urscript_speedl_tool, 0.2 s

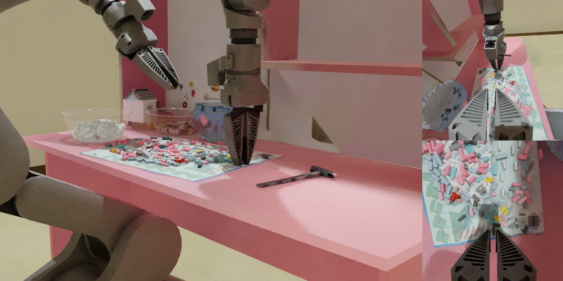R 63 242 1063, -1 100 0, 76 0 65, 15. L -94 95 1213, 60 70 -39, -63 11 -77, 17. Camera 258, 0 19 98, 100 0 0

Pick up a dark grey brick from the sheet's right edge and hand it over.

speedl(in_tool([0.000, -0.004, 0.000, 0.01, 0.02, -0.01]), a=5) # right
rq_move(246) # right
speedl(in_tool([0.000, 0.000, 0.000, 0.00, 0.00, 0.00]), a=5) # left
rq_move(219) # left
